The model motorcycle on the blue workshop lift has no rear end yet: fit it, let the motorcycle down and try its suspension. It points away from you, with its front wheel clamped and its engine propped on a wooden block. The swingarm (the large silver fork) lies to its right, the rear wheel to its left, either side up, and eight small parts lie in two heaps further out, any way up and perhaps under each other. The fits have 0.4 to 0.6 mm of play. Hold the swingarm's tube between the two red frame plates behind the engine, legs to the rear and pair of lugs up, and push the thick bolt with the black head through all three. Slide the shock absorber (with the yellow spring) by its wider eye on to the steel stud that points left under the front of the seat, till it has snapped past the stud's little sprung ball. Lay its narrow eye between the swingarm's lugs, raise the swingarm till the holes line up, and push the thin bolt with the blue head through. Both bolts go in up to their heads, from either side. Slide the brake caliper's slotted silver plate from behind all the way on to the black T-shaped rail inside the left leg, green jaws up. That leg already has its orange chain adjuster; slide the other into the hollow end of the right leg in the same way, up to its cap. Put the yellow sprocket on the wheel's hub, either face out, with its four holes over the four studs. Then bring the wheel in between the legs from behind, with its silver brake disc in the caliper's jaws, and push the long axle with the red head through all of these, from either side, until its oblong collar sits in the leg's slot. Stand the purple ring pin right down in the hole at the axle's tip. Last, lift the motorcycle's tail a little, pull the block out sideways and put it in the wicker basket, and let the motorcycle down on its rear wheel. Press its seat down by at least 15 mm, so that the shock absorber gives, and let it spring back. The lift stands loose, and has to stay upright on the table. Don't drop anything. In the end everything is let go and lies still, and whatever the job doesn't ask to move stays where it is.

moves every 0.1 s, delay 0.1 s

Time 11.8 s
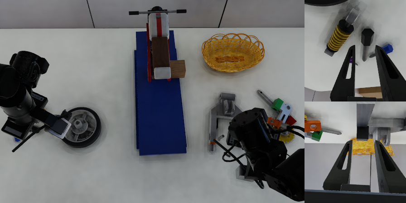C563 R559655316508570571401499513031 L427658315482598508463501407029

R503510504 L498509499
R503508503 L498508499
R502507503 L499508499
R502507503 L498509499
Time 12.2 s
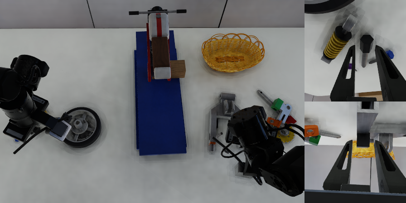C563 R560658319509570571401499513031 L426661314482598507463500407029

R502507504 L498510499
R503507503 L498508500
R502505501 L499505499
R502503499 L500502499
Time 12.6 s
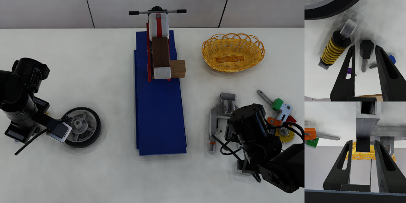C563 R560659320509570570401499513031 L426664314482598507463500407029

R502502499
R501501499
R501501499
hold
R501501499500500500469 L500500500500499500483
R501501499500500500469 L500500500500499500483
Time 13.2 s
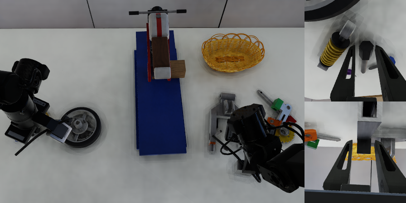C563 R560660320509571570401500513024 L426664314483598507463500407025

R500500500500500500483 L500500500500500500491
R500500500500500500485 L500500500500500500495
R500500500500500500485 L500500500500500500495
R500500500500500500485 L500500500500500500495
L500500500500500500505
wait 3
R500495500 L500496500
R500490500 L500491500
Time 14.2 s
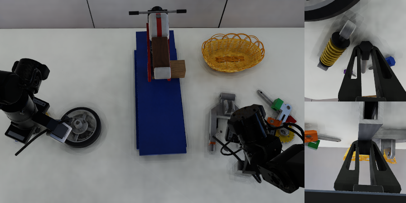C563 R560660320509571570401500513016 L426664314483598507463500407018

R496474498 L502482501501497499500
R491457499501501501490 L503476503502495499500
R483439500503501503490 L508472507507485497500
R478429500505501504490 L513472509509476495500
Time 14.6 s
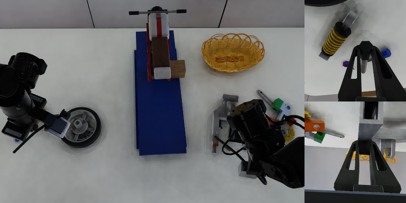C563 R560653317512575565401504514016 L426659315483598506471501404018

R473432499504500504490 L517473510510473494500
R470438499503499503490 L518474511511472494500
R465446499503498503490 L518476511510471493500
R461453499502498502490 L519477511509471492500
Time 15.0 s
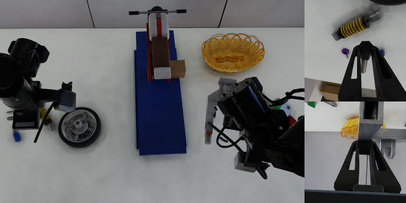C563 R551630316511575566401501515016 L432649319487598513513515402018

R449465498503494502490 L519480511509470491500
R439475497504492501490 L519483511509470491500
R438503496505489500490 L519486510508471490500
R440526497506487499490 L519486510508471490500
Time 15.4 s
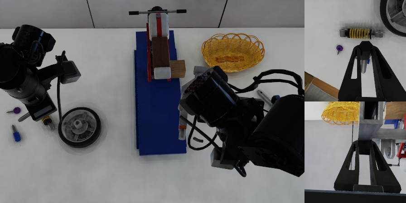C563 R533618314505572569400499509016 L439642323492597521558522421018

R457538497504490498490 L519487509507471489500
R470538499503493499490 L519488509506471488500
R482525501503496500490 L519489508506471488500
R489514501503497500490 L520489509506472487500
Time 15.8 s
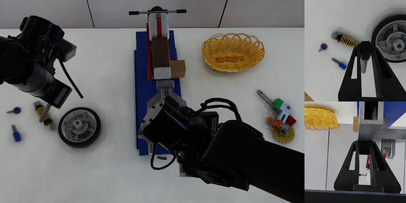C563 R518632313498569572400501496016 L446637327497596528589515457018

R494503501503498501490 L520490509505472487500
R496497500 L520490509505472486500
R497494500 L521492508504472485500
R497493501 L521493508504472484500
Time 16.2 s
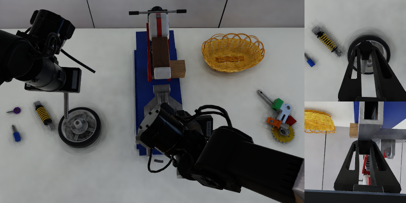C563 R517636313497569572400502494016 L453634330502594534600498500018

R497493501 L521493509504473484500
R498493501 L521494508503473484500
R498494501 L521496507502473483500
R498495501 L521497507501473483500
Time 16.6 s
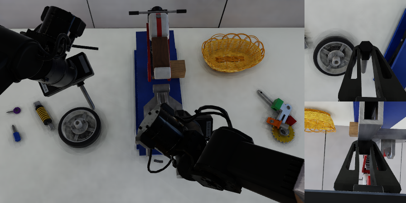C563 R517635314496568573400501494016 L460632333508592540588475541018

R498497500 L521498507500474482500
R499499500 L521500507500474482500
L513500504501485489500
L505500500501497497500
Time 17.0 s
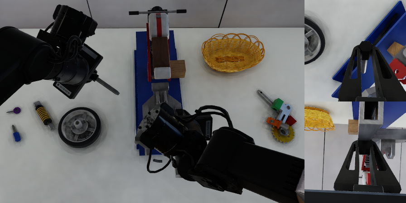C563 R516634314496567574400500494016 L467632336514589544558457569018

hold
L501497500
L501497500
L501498500
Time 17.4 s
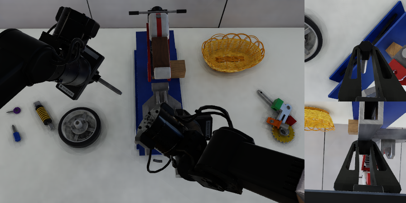C563 R516634314496567574400500494016 L468633336514589544557456570018

hold
hold
hold
L508502502499489492500
L515504504498477484500
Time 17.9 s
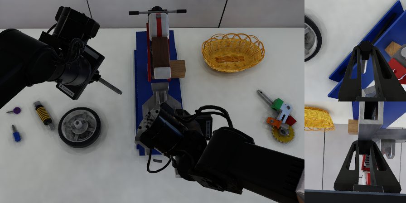C563 R516634314496567574400500494016 L469632336515588545553454571018

L519508504497475482500
L519511504496477482500
L516511503497481485500
L512511502497484488500
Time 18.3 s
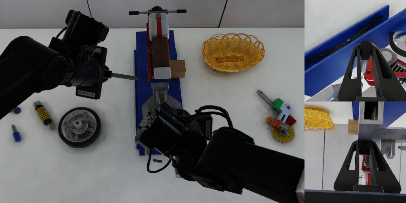C563 R516634314496567574400500494016 L475634338522585549513448584018

L508508501498490493500
L505505501499494496500
L502503501499497498500
L500502501
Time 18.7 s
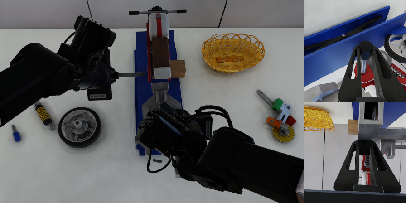C563 R516634314496567574400500494016 L478636339524583550496449586018

L499502501
L499502500
hold
L499502500
hold
R500500502
R500499505
R500499506
R499499506501501501490
